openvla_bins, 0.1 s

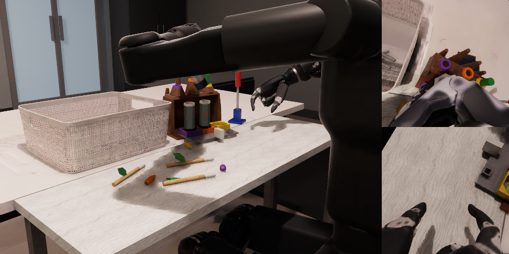R 232 -57 1188, -28 88 -39, -91 -11 40, 53, tips 6 85 172, 7 156 180, -12 101 122, -23 102 122, -37 101 124. L -8 -189 1098, -33 60 73, 54 -52 67, 28, tips 29 108 163, 31 160 168, 30 111 106, 50 114 101, 65 118 97. Camera 357, 0 -96 -28

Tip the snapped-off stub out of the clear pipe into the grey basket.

128 128 128 128 128 128 160 128 128 128 128 128 128 128 128 128 128 128 128 128 128 128 138 127 133 128 131 142 0 128 128 128 128 128 128 128 128 128 128 128 128 128 128 128
